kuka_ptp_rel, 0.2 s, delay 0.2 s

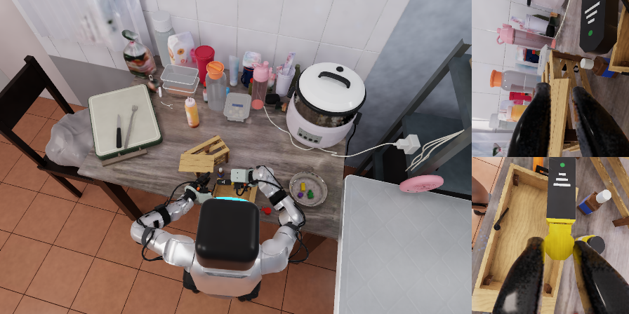R joints -58 -35 43 10 0 33 66, 339 -18 106, 16 58 -80, 97 4 23, 24. L joints -32 57 -64 -1 15 5 24, 352 107 113, 84 -52 -16, -25 -11 -96, 19. Camera -176 -20 1191, 51 1 -86, 6 -100 2

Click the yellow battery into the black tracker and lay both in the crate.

R: PTP_REL {A1 2.15, A2 2.26, A3 0.45, A4 5.54, A5 0.18, A6 -1.39, A7 -1.04}
R: GRIP(0.0)
L: PTP_REL {A1 0.00, A2 -1.00, A3 -0.30, A4 2.16, A5 1.40, A6 0.01, A7 1.93}
L: GRIP(18.6)
